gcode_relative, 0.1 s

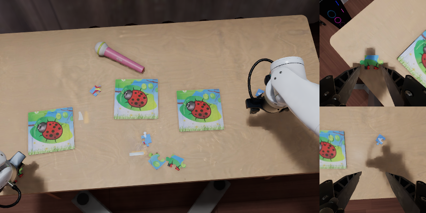R 437 -367 103, 6 -7 -100, -5 -100 7, 57. L 331 411 31, 13 16 -98, 74 -67 -1, 49. Camera 90 -11 1091, 37 -4 -93, -10 -99 0

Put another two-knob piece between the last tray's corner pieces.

T1 G91 G1 X0.0 Y0.0 Z0.0 A0.0 B0.0 C0.0 S57.8
T2 G91 G1 X0.2 Y-0.3 Z-3.2 A0.0 B0.0 C0.0 S49.9
